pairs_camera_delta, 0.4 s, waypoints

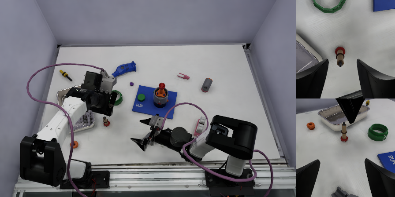R -43 135 911, -91 -36 20, 41 -79 45, 85. L -188 51 956, 21 9 97, 94 25 -23, 54. Camera 969, 1 -50 -87

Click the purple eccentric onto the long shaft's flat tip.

R: position x=+0 y=+0 z=+0 grip=+1 | L: position x=+22 y=-40 z=+38 rotation rx=-12.2 ry=-4.8 rz=-28.5 grip=+1
